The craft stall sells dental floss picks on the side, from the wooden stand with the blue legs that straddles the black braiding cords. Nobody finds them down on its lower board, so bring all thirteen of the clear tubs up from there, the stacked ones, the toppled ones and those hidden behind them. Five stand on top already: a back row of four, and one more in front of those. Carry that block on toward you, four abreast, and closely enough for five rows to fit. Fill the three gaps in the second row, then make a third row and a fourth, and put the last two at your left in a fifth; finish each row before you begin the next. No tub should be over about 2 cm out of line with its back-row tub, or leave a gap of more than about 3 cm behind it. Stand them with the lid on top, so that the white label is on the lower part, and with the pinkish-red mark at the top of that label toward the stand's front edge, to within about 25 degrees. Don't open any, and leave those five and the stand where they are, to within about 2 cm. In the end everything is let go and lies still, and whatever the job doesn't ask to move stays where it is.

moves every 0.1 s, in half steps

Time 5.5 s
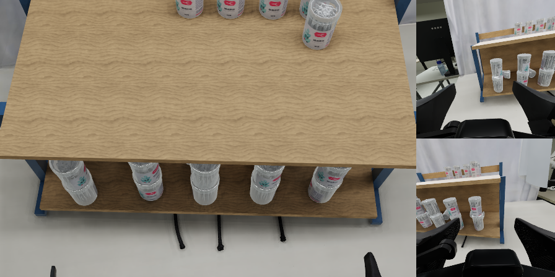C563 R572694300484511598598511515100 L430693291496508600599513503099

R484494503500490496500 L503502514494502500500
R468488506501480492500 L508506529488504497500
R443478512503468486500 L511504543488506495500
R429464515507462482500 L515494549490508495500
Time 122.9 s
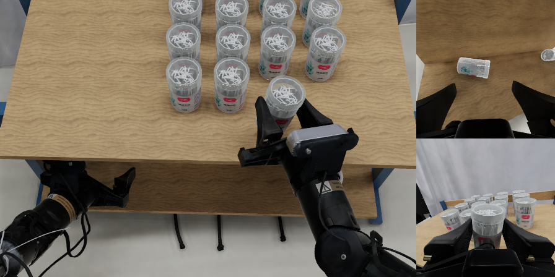C563 R524657344471504596594520528050 L453721345535553577594484469098

R517510511509514479490 L490514533503518512500
R513508509507510484490 L497512522501512508500
R512506507507508488490 L499510518500510506500
R510506505507508488490 L499510516498510504500
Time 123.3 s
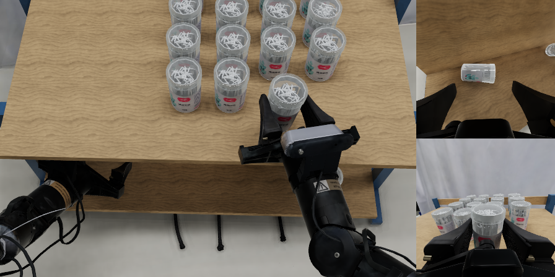C563 R525658346476502597597510523050 L451722352537553576592492461098

R510504505507508488490 L497512514498508504500
R510504503505506488490 L495514512498506504500
R508504503505506488490 L495514510498506504500
R508504503505506490490 L493514510498506506500
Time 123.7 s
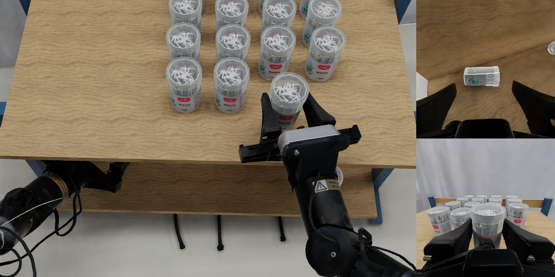C563 R526658346478501598598505521050 L450722354538554575591495458098

R510504505505506490490 L493514510498506506500
R508504503505504492490 L496516506496504504500
R506504500502504494490 L498516500494502502500
R506504500 L500516496
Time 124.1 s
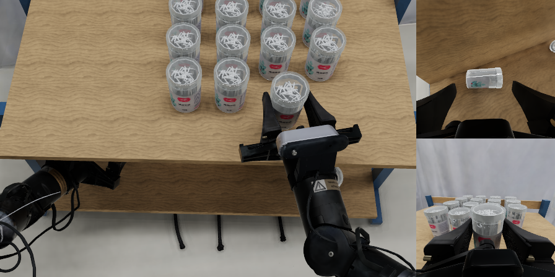C563 R527658346480500598598502520050 L450722356538554575590497456098

R506504500 L500516494
R506504500 L500514494
R504504500 L500514494
R502504500 L500512496
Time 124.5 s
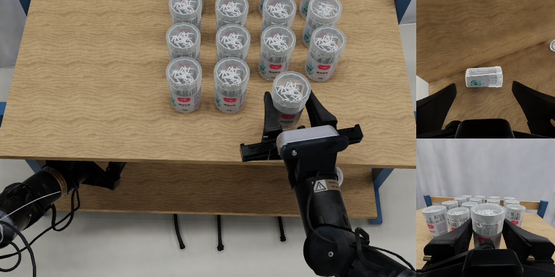C563 R527658347481500598598501519050 L450723356538555574590497456098

R502504500 L500510496
L498506498
hold
hold
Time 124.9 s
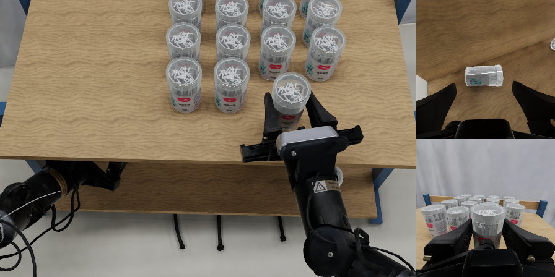C563 R527659347481500598598501519050 L449724356538556574590496456098

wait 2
R497504512 L507510511
R494508524 L512520523
R489514537 L519526539
R489512547 L525526552
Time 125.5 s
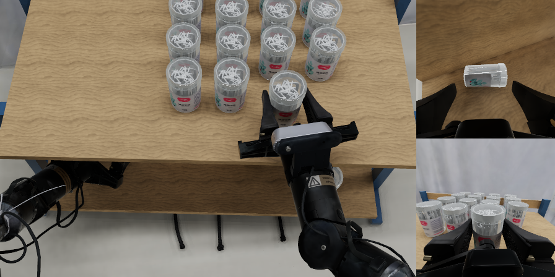C563 R527662349482501598598499518050 L450727358538557573590495456098

R489510543 L525522548
R489510537 L521516542
R490510525 L518510531
R491508517 L514506527
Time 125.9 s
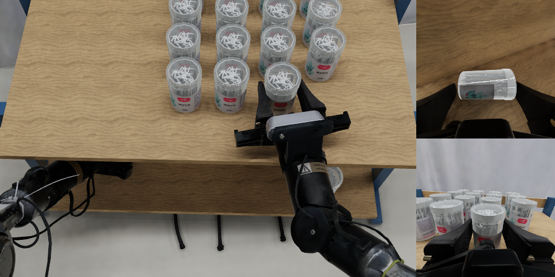C563 R526665356482501598598499518050 L453732365538557573590495456098

R493502510 L511500517
R496500506 L507496511
R498500506 L506494506
R498500506 L506492506
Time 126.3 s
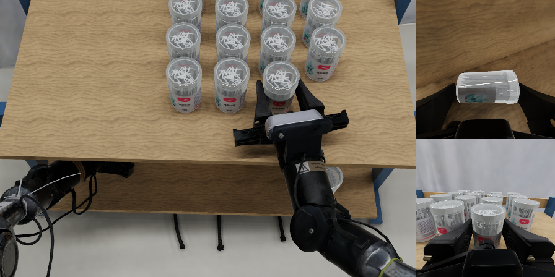C563 R525665356481500598598499519050 L454733366538557573590495457098

R498500504 L506492506
R500500504 L508492507
L506494504504500498460
L504496504502500500460
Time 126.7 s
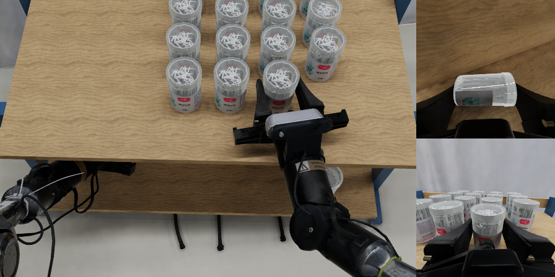C563 R525665357482500598598500518050 L454732367538556573590496456084

R498500500500498500514 L502496502502500500460
R498500498500498500511 L502496500500500498460
R501498486500498500508 L498486494500500500460
R503498478 L495478490500500500460
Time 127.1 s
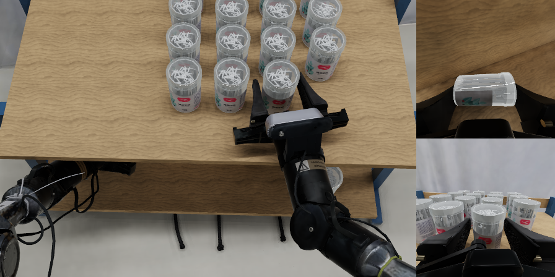C563 R525665356481500598598500519061 L454732367538556574590496457082

R507498458 L488466475
R512494445 L480462463
R513494427500500502500 L482462445498500496490
R515494419500498502500 L480462433496500494490
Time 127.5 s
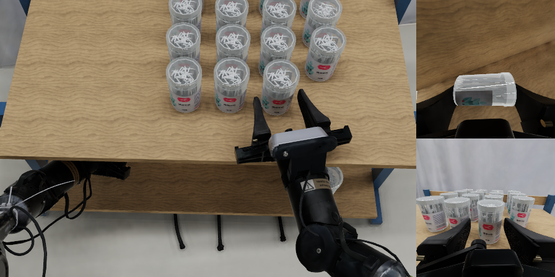C563 R525665348479501598598501521061 L452726361538556573590495457082

R506500414500492502500 L505472426495500482490
R496508414500484502500 L531480424494502472490
R486514415500480504507 L551486425492502465490
R482516417500476504507 L559488430491500461490
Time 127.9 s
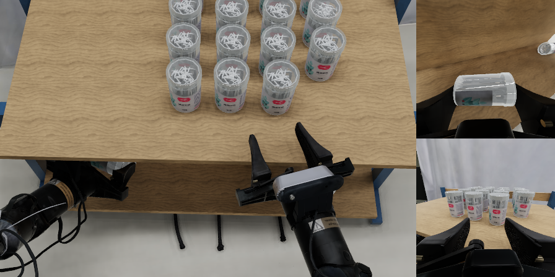C563 R523668334469503595595502531065 L456724349545555571589482458082

R477518418500474506500 L567484434489500459490
R475520420498472506500 L568480436489500457490
R473534428496472506500 L568474438489500457490
R472546434494472506500 L568468438489498457490
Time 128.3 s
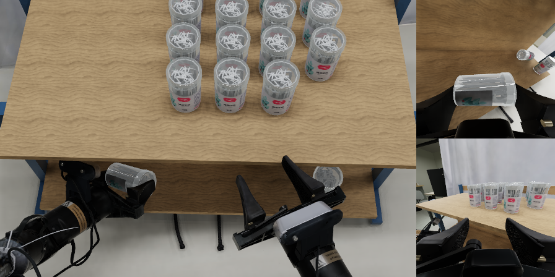C563 R518673322454504589589505546067 L467722338555549567583460461082

R470558442492472505500 L568462442489498459490
R470560446490472505500 L568456444489500459490
R469562452490474505500 L567450450487500461490
R469566454490474503500 L567446452487500461490
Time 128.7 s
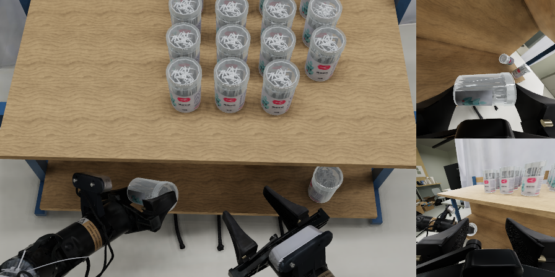C563 R513683313441509580581511558067 L478716330564542564574442465082

R473560460490476501500 L565442454485500461490
R476552464492480503500 L563442456484500463490
R482540471494484504500 L563440458482502463490
R488532475496486504500 L561442460482502463490
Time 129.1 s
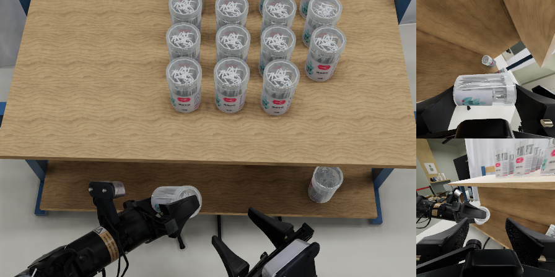C563 R509692308432513572574516566067 L489707323572534561560425471082

R493518482498492502500 L557446464482502467490
R499508488 L548450469484500471490
R502502494 L538456476488500477490
R504502498 L529462482489500481490
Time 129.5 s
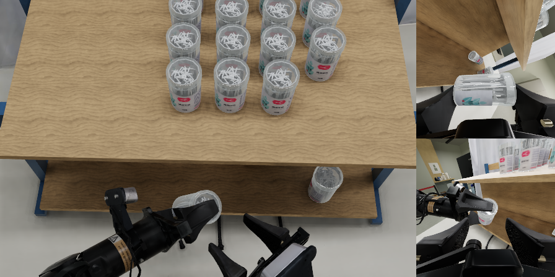C563 R507693306430514570572517568067 L497701318577529557548415478082

R506502498 L525466486493500484490
R506500498 L521470489493500485490
R504500498 L517474491495500488490
L510480495499500492490
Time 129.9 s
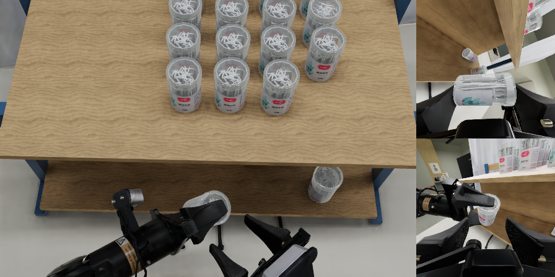C563 R508694306430514570572517568067 L501698316579526556542411482082

L508482495498500494490
L508480495498500494490
L510478495499500492490
L511478493499500492490
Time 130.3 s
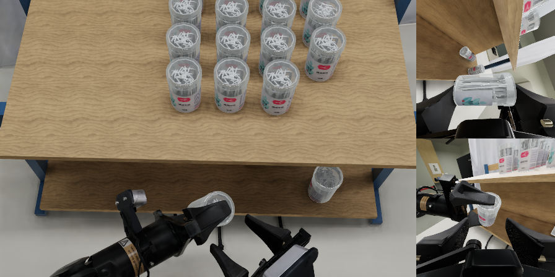C563 R508693306430513571572517568067 L502696315580525555540410484082

L510478495499500492490
L506482496500500494490
L502486498
L500488500
